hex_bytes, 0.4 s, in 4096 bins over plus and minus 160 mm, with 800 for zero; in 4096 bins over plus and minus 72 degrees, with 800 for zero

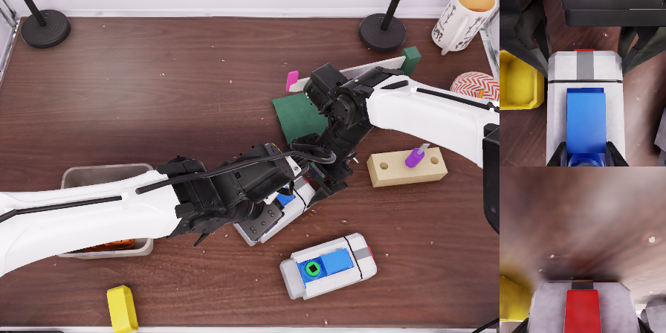R 95 683 281, -44 83 -33, 60 1 -80, 74. L 33 643 234, 40 86 30, 60 0 -80, 30. Camera 723, 0 90 43, 100 0 0

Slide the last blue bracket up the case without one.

8067FE7FC8028037FF989805800803800800800FFF
